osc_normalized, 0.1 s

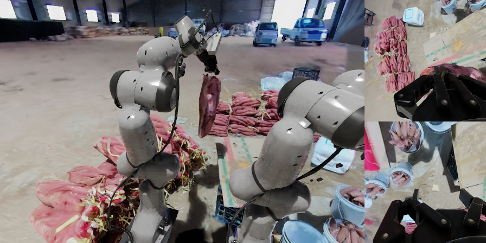R 375 -631 347, 34 -8 -94, 20 98 -1, 89. L 543 38 665, 45 -50 -74, -82 10 -56, 9. Camera -520 -73 883, 86 25 -45, 28 -96 0

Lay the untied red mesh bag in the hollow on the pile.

[0.000, 0.000, 0.000, 0.000, 0.000, 0.000, -0.99, -0.036, 0.074, 0.044, 0.001, 0.000, 0.074, 1.00]
